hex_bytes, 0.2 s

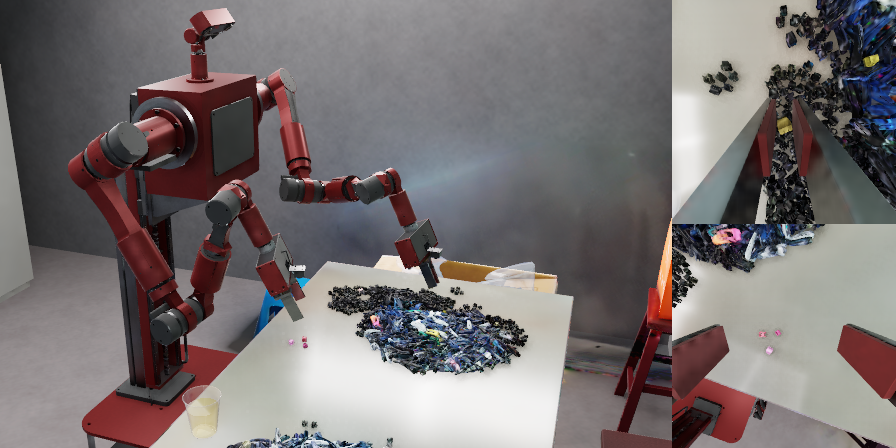R -87 731 1478, 42 91 0, 0 1 -100, 92. L 251 792 1736, 38 91 -17, -41 0 -91, 13. Camera 849, 0 34 94, 100 0 0

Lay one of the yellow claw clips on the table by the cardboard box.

80080080080080080001E7CA7CC6CD7E37F883CFFF
